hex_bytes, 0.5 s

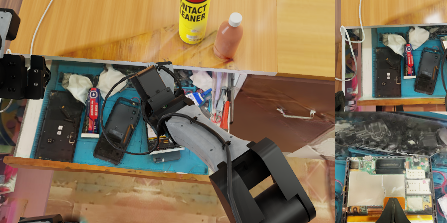R -14 787 301, -6 86 51, 99 0 12, 0. L -261 517 247, 6 89 46, 99 -1 -10, 98. Camera 823, 0 95 32, 100 0 0

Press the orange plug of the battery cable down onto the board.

8387D36BF7E080C7DA942800800800800800800000
